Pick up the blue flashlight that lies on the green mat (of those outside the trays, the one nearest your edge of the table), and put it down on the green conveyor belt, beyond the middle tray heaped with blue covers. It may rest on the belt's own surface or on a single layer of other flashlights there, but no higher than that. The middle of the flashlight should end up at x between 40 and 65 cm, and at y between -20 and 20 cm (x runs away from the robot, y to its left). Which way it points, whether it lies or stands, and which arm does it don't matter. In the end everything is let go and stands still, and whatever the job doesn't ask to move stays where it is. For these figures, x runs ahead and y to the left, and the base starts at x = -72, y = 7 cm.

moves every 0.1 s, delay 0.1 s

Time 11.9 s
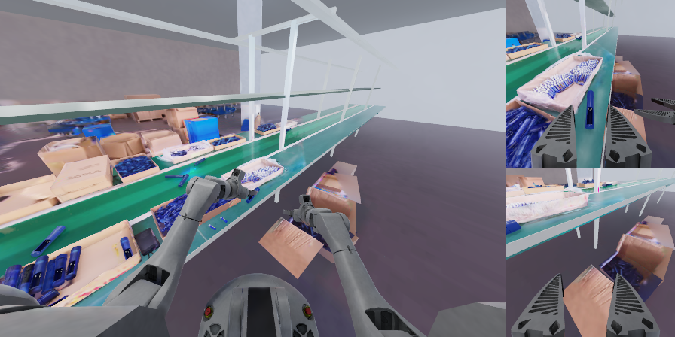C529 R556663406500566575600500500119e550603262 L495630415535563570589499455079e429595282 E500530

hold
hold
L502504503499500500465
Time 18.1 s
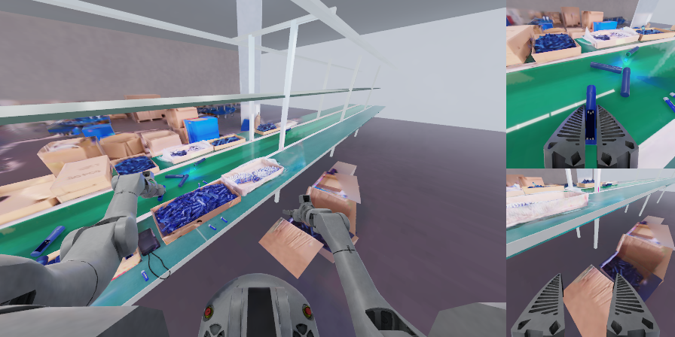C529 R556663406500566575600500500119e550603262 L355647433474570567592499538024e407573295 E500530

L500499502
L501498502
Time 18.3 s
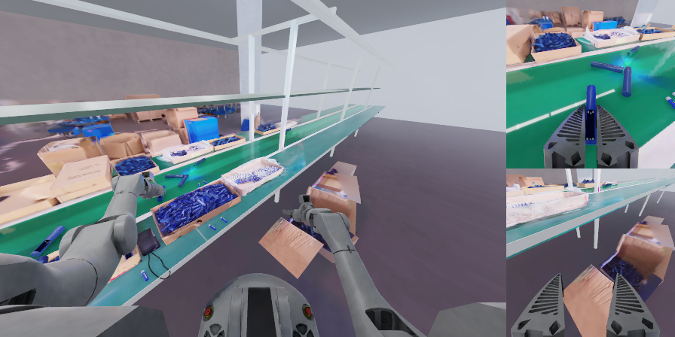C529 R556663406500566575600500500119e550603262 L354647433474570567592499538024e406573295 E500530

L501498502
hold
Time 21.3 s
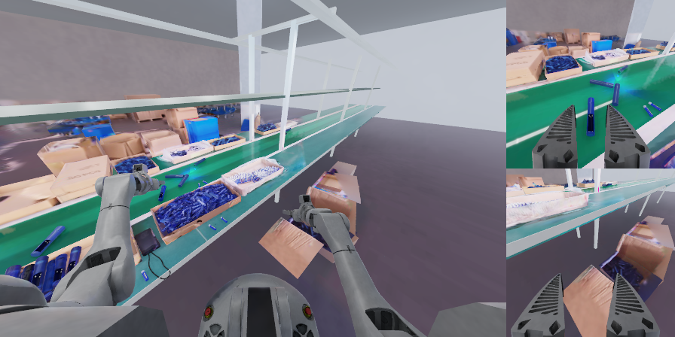C529 R556663406500566575600500500119e550603262 L358625425470558576593500537074e410587280 E500530

L500502499
L500502499
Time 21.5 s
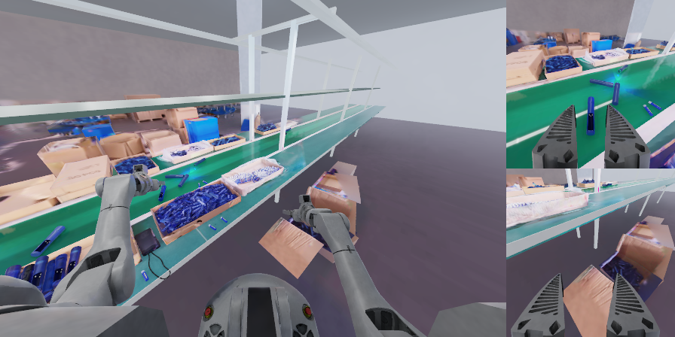C529 R556663406500566575600500500119e550603262 L358625425470558576593500537074e410587280 E500530

hold
hold
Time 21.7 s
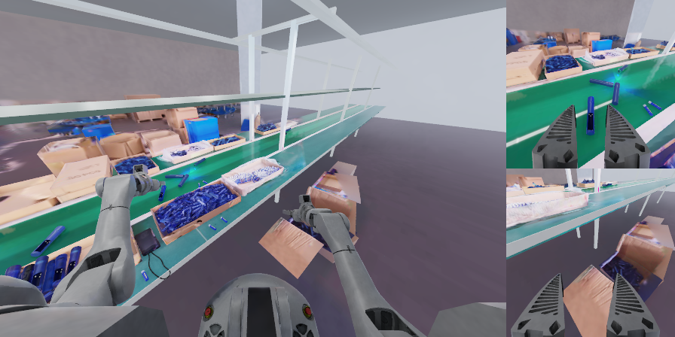C529 R556663406500566575600500500119e550603262 L358625425470559575593500537074e410587280 E500530

hold
hold
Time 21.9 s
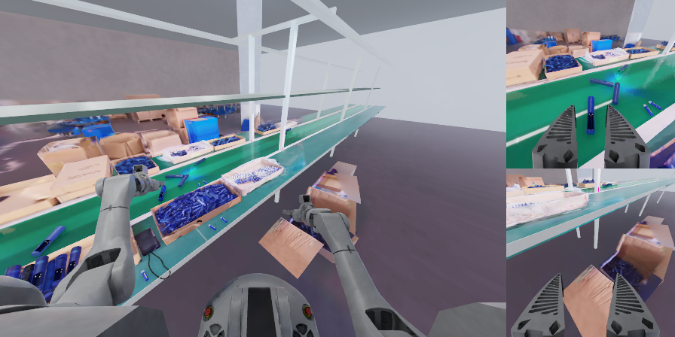C529 R556663406500566575600500500119e550603262 L358626425470559575593500537074e410588280 E500530

hold
hold
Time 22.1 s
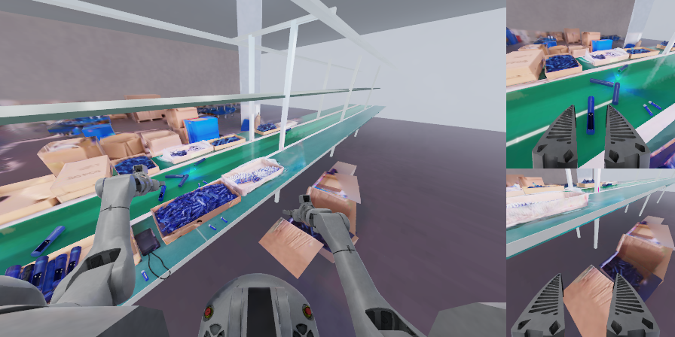C529 R556663406500566575600500500119e550603262 L358626425470559575593500537074e410588280 E500530

hold
hold
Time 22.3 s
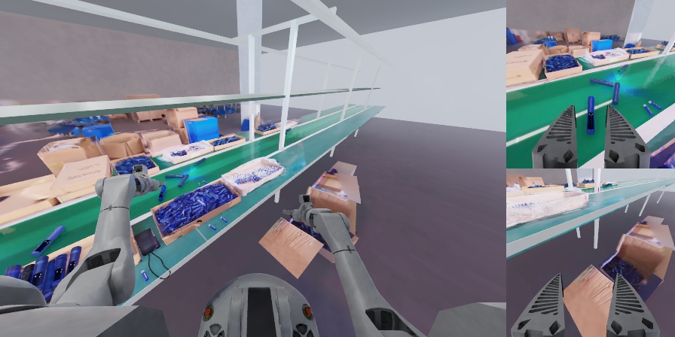C529 R556663406500566575600500500119e550603262 L358626425470559575593500537074e410588280 E500530

hold
hold
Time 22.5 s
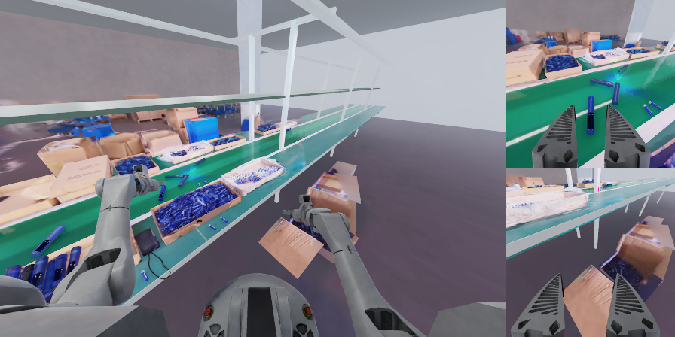C529 R556663406500566575600500500119e550603262 L358626425470559575593500537074e410588280 E500530

done
